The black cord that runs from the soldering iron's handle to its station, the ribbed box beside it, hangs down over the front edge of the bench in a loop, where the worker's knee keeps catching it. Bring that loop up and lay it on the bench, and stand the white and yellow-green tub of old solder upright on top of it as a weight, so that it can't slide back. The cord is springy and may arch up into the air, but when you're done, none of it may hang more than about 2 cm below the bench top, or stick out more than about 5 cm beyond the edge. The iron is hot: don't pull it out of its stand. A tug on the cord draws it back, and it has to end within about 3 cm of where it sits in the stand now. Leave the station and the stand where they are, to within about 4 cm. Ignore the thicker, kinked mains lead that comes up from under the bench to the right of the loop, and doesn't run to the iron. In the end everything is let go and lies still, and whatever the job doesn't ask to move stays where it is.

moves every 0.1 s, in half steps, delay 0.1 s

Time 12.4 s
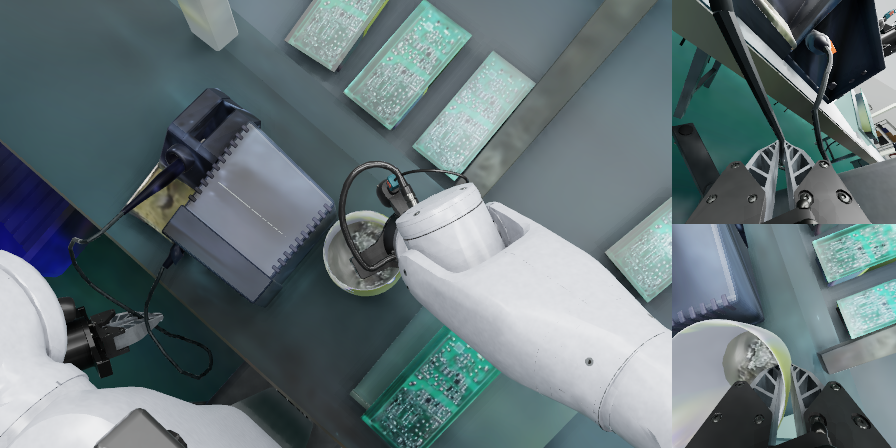C580 R520721290488597522588501548004e568610229 L444752265587535535548424456005e404664205

R504480499 L525456470468494482497
R504480499 L524454473468492482497
R504480499 L525454477469490481497
R503486500 L524454479469490481497e489464486
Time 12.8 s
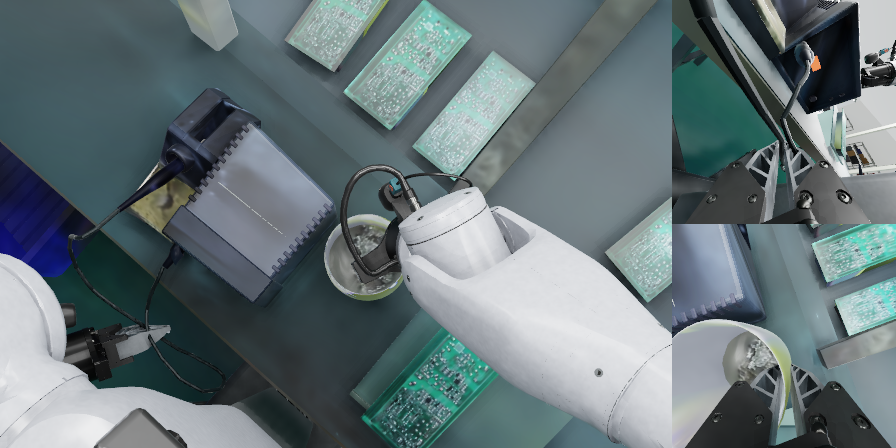C580 R520719289487597522588501548004e568609228 L449743261589531533539411478004e402657202

R504490505 L522454480469492481497e484462490
R502494506 L521454478468496482497
R502494506 L521454481468494482497
R501494504 L523456484468492482497
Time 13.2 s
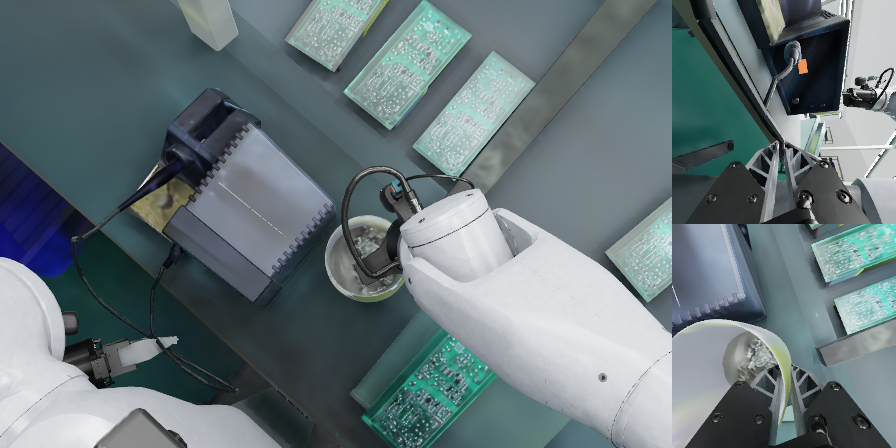C580 R520718289488597522588501548004e569608227 L454734257592526531527404501004e401651199

R501494504 L523458484466492483497
R501496504 L526462487466494486497
R501496504 L528468488464494490497e500468487
L539480495466496502497e508468484
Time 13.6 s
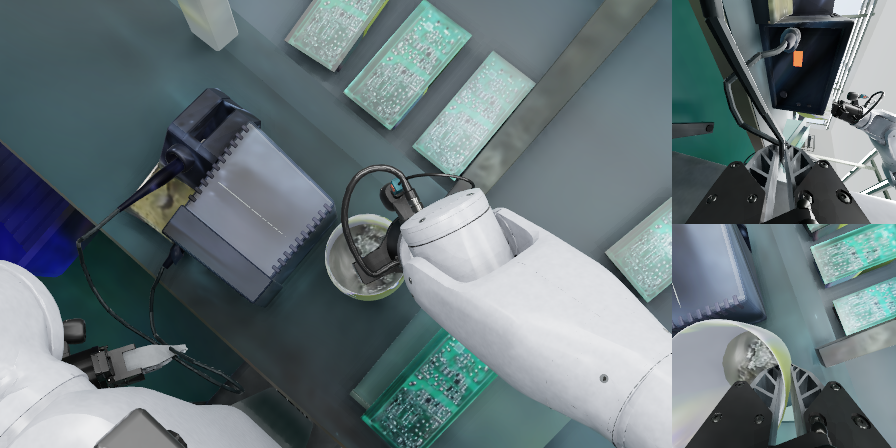C580 R520718289488597522588500548004e569608227 L459728255592527529519406528004e404646195

L549490494466500509497
L560496511474498516497
L561504523482496519497
L550500527491496515497e527498489
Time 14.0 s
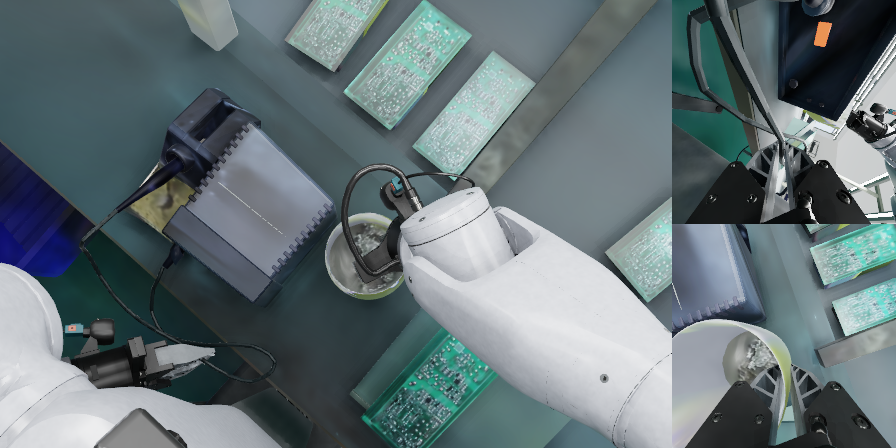C580 R520717290488597522588500548004e569608227 L469729255588542523530415544004e409643192

L534510524502500516497e490498503
L523524510506508521497
L520522512507506518497
L516512513505502509497e477502510
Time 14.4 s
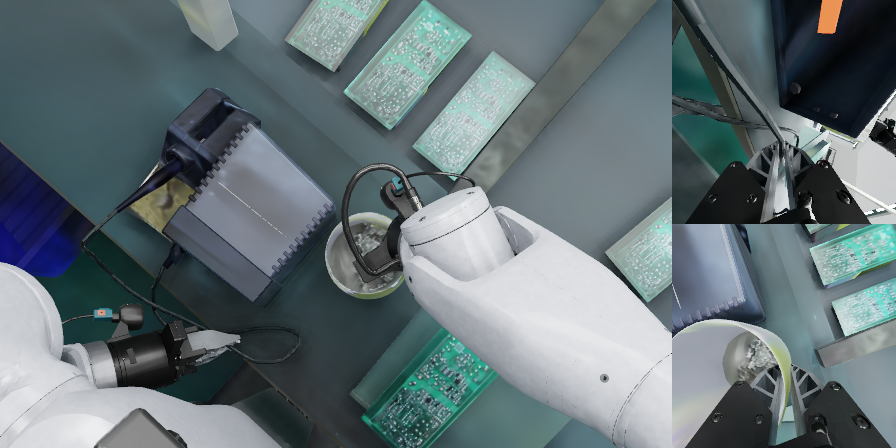C580 R520717290488597522588500548004e569608227 L473733259582553522542419541004e411644191

L509512508506502508497e460500517
L503516498505506509497
L504514499505506509497
L504512505505504509497e465502517
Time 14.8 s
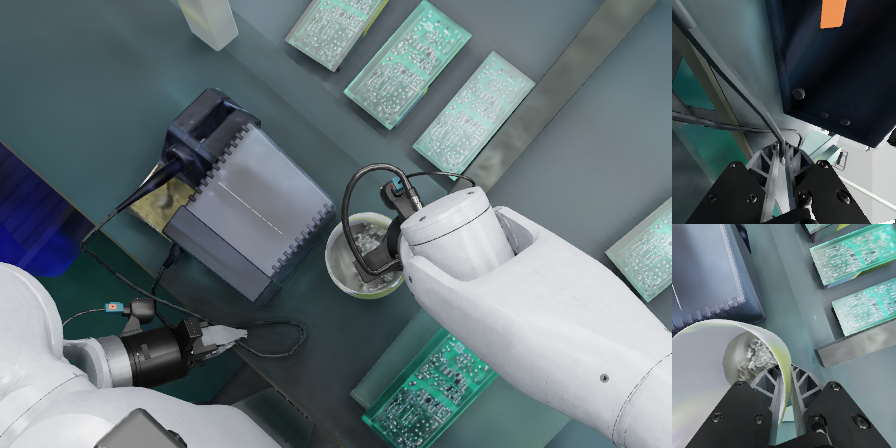C580 R520717290488597523588500548004e569608227 L474736260579557522548420537004e407644193

L504510505503504508497e456500522
L505510496502506506497
L503510500505504506497
L502506503504502505497
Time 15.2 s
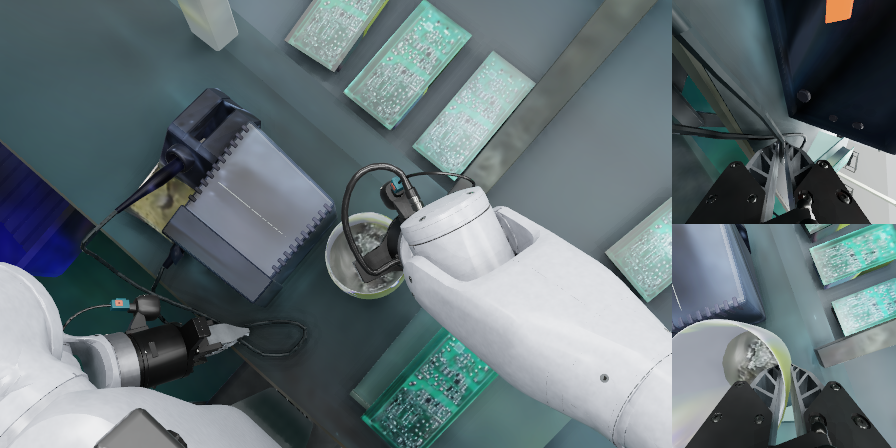C580 R520717290488597523588500548004e569608227 L475739261576561523553422534004e403645196

Le488502507
Le486502508
hold
hold
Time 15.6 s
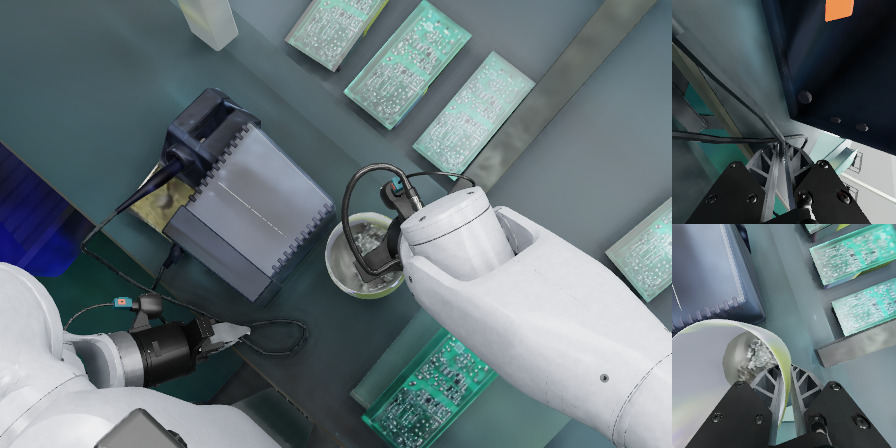C580 R520717290488597523588500548004e569608227 L475739261576562523554422533004e401645197

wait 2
R486502483 L502500499500502500497
R474502464 L503500498
R456502445 L505500496500504500497
R451502442 L504500499
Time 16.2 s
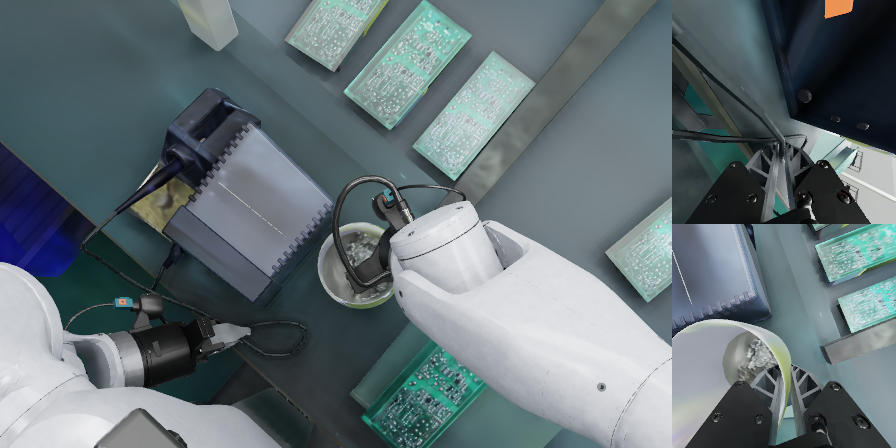C580 R515718283488597523588500547004e569608226 L475739260576562521554422532004e401645197

R455502446 L504500499501504502497
R455504449 L504500499e487502510
R449506446e504522505 L504500499502504499497e486502511
R452508449e502524506
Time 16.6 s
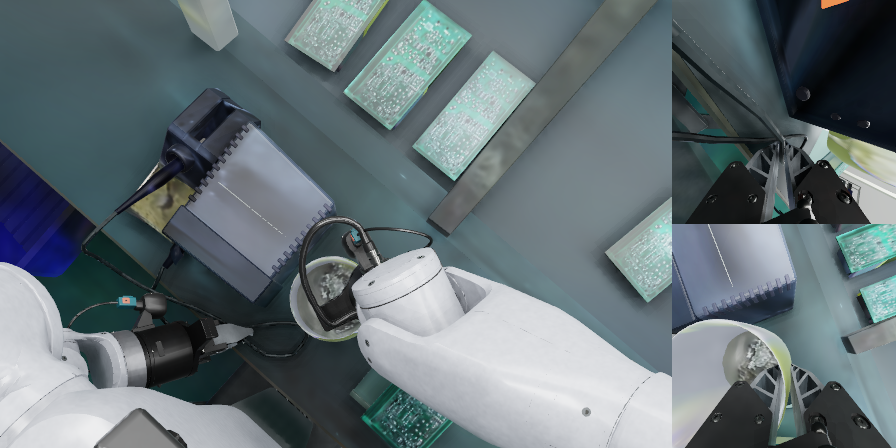C580 R507718273489597523588499547004e569610227 L476739260576562520555422531004e400645198

R455518456 L502502499500504500497
R464524467 L502500499
R465526466 L502500499501502502497
R479518476
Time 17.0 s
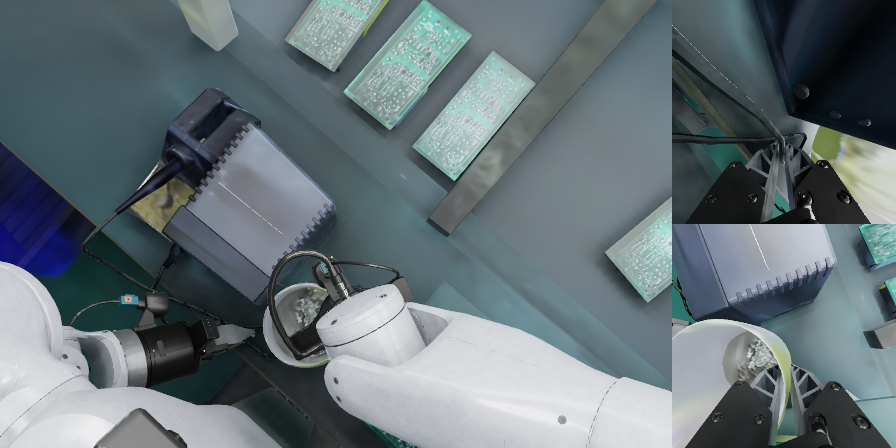C580 R501721269488596523588499547004e569614229 L476739260576562519556422530004e399646198

R486518486
R489522493
R489524493
R492516493
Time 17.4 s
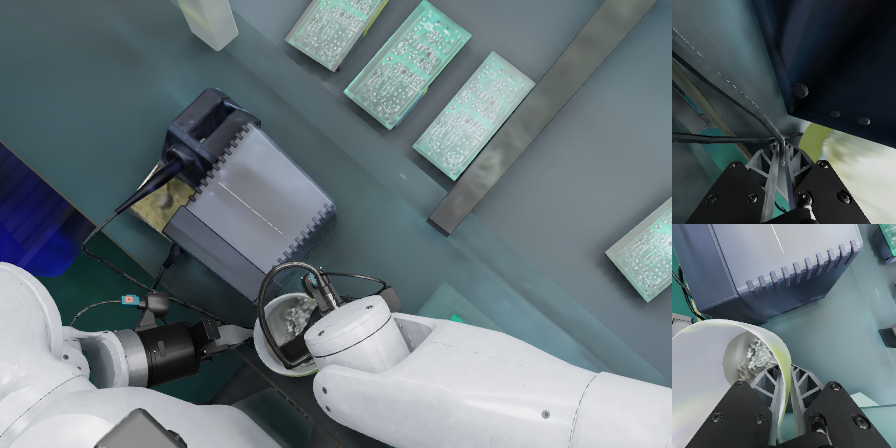C580 R499725267488597523588500547004e568616231 L476739260576562519556422529004e399646198

R495514494 L500502500
R496514495 L502502499
R496516495 L502504499
R496512495
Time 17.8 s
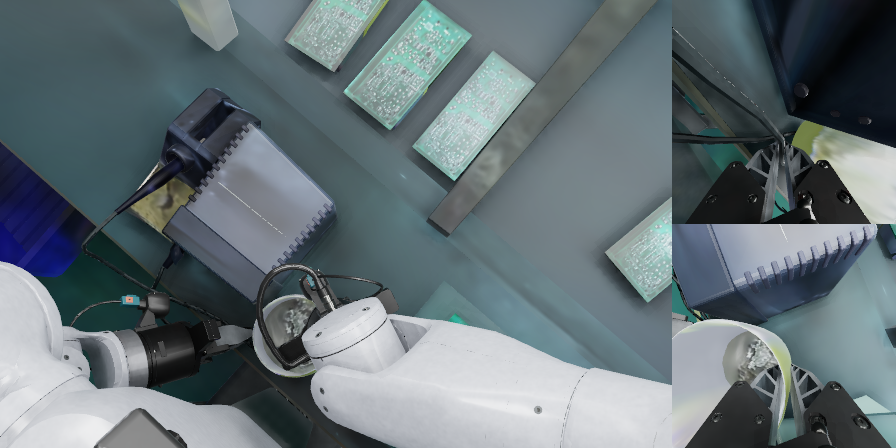C580 R499727267488597523588500547004e567619232 L476740260576562519556423529004e399646198

R496512495 L500498500500500500514
R496514495 L497494500500500500509
R498512494 L499494498500500500506
R498508494
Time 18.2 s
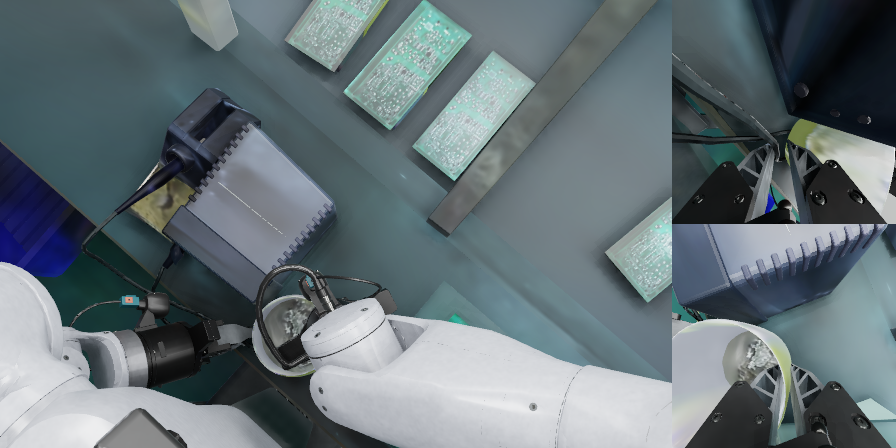C580 R499728267488597523588500547004e567620232 L476739260576562519556423529014e399645198

R498506494
R498506494
R498506494
R498504494
R498504494
R498504494
R498504494500500500528 L492496496
R498504494500500500528 L483492491
R499482493500498500521 L469488486
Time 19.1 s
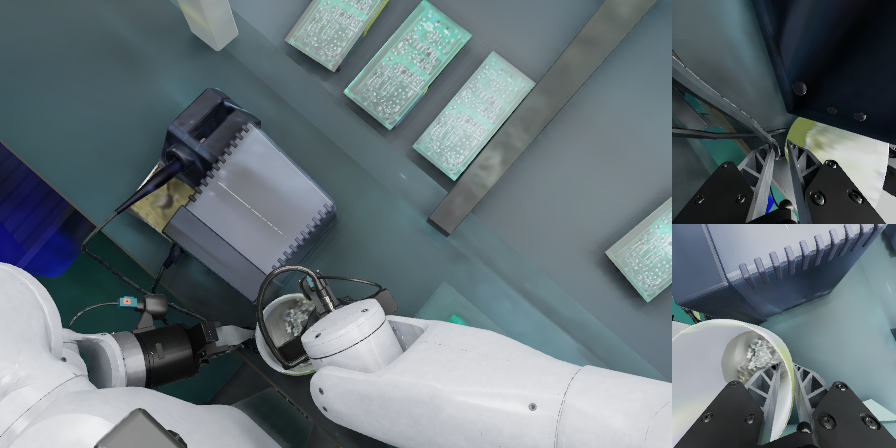C580 R498728266488597523588500547029e568618232 L474737258576562519555422529014e398642198

R501460494 L459486484
R510438497 L454482483
R518428496 L451480483
R517436499 L456484486
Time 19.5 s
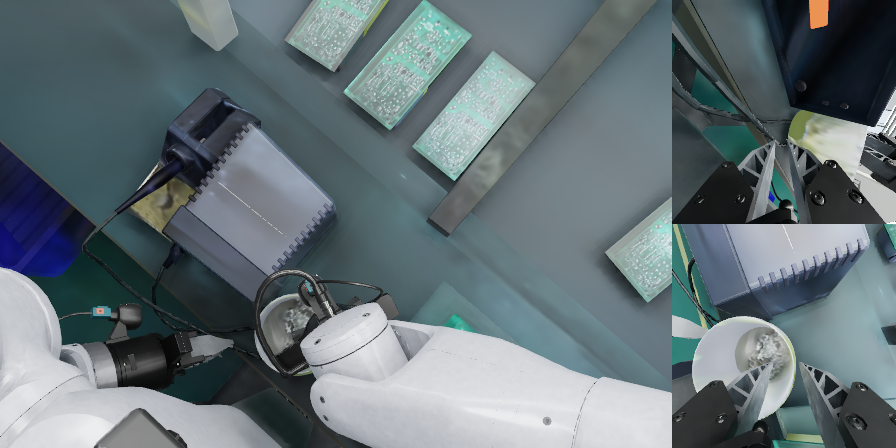C580 R499719264487597522588501548031e569613228 L467734256576561519555422529014e399636196

R528440500 L454482488e565480456
R537444499 L453478489
R541448503e523472436 L453482502500494503500
R527468504e516490459 L470492504e536498484
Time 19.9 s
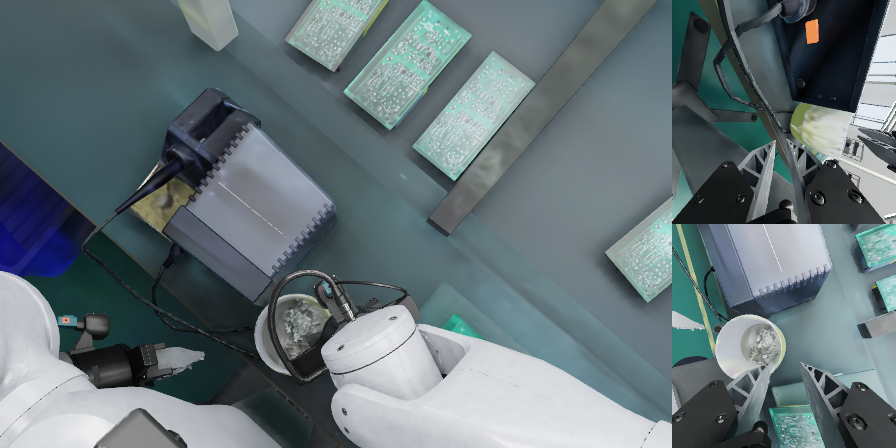C580 R506708264488597522588500548031e572605218 L459729253576562518556422529014e409632190

R524478504 L478492502
R524482501 L479488499
R528482503 L477490500
R524486501 L480492501
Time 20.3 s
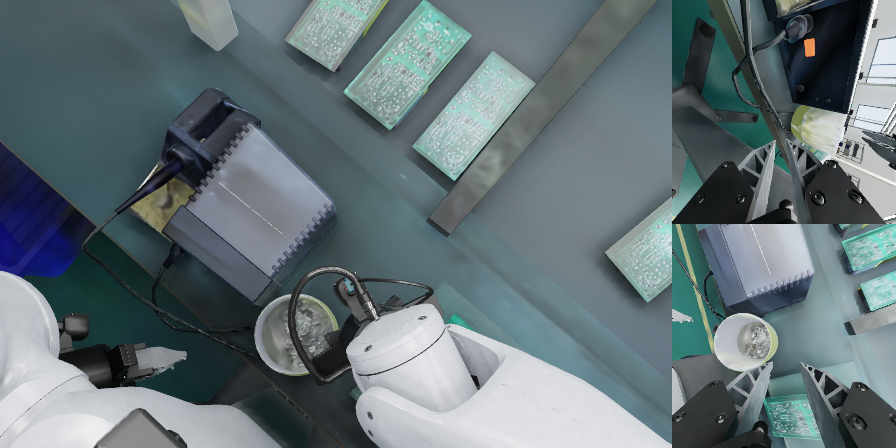C580 R510704264487597523588500548031e574603211 L455727253576562518556422529014e414632188

R520488499 L484494500
R516490500 L486494501
R514490502 L487496500
R514492502 L487496500
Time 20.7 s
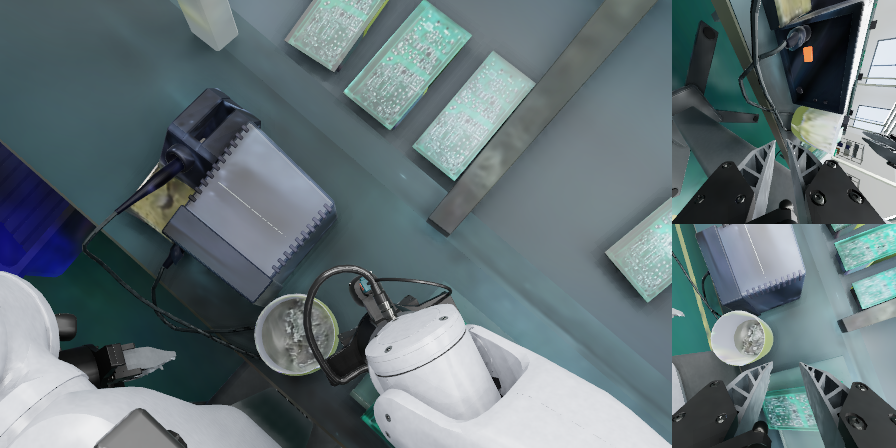C580 R512703264487597523588500548031e575602207 L453726253576562519556422529014e416632187

R516492500 L489496499
R514492502 L489496499
R510496503 L493498498
R504498502 L497500500
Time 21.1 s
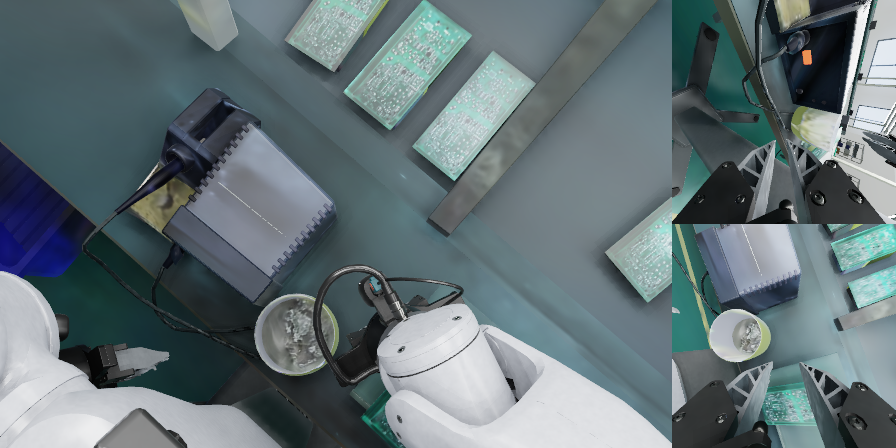C580 R514702264487596523588500548031e575601205 L451725252576562519556422529014e417632187

Re497492502 L497502500
hold
hold
hold
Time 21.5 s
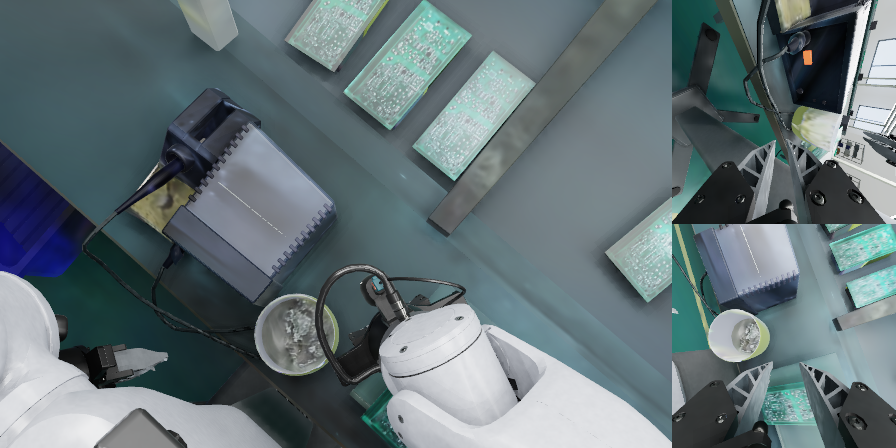C580 R514701264487596523588500548031e575601205 L451725252576562519556423529014e417632187

hold
hold
hold
hold
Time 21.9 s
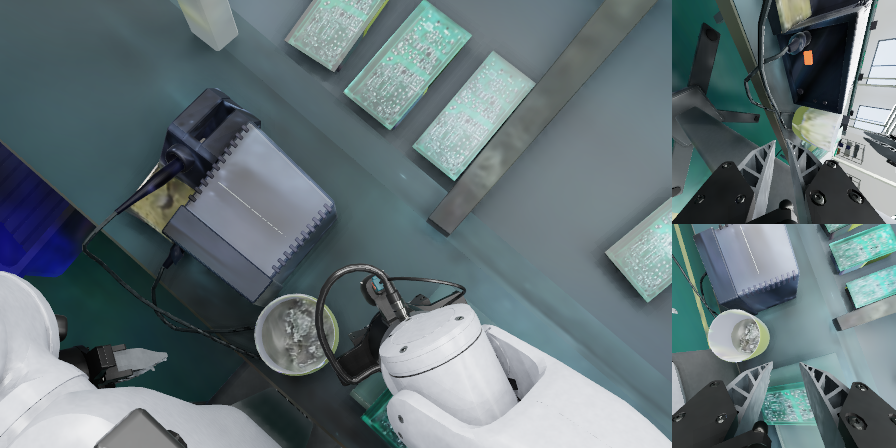C580 R514701264488596523588500548031e575601205 L451725252576562519556423529014e417632187

hold
hold
hold
hold
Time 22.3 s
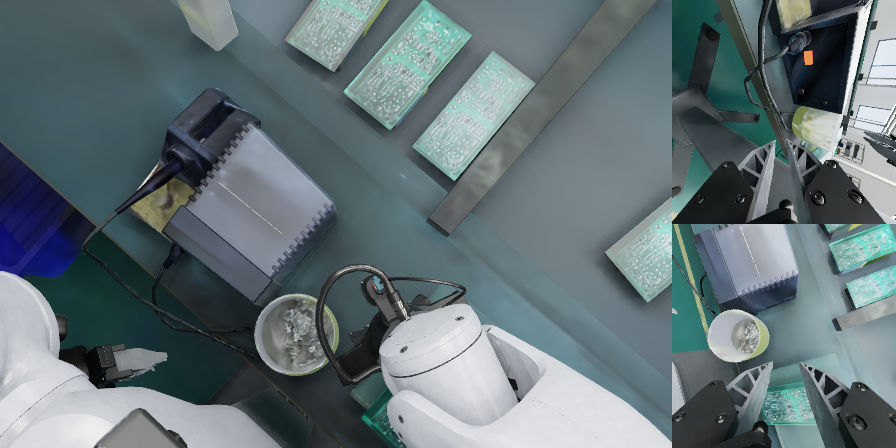C580 R514701264488596523588500548031e575600205 L451725252576562519556423529014e417632187

hold
hold
hold
hold
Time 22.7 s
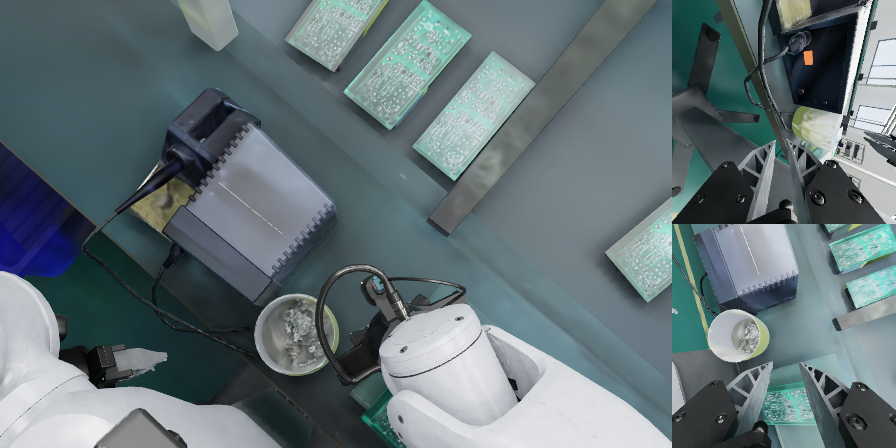C580 R514701264488596523588500548031e575600205 L451725252576562519556423529014e417632187

done
